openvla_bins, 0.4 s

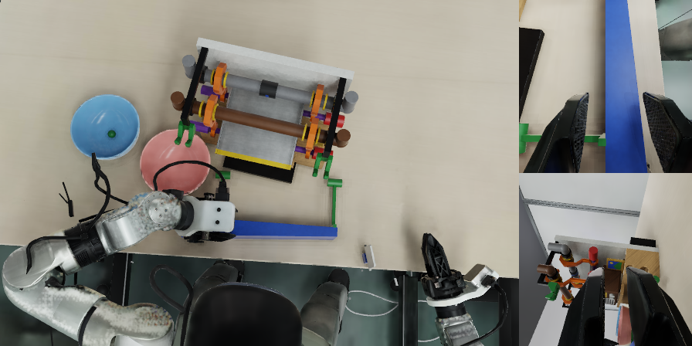R 290 115 840, -26 -96 10, 3 9 100, 16. L -49 91 871, 69 18 70, -7 98 -19, 40. Camera 940, 0 -26 -97

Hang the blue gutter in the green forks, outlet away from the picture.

128 128 128 128 128 128 49 136 133 129 116 132 130 126
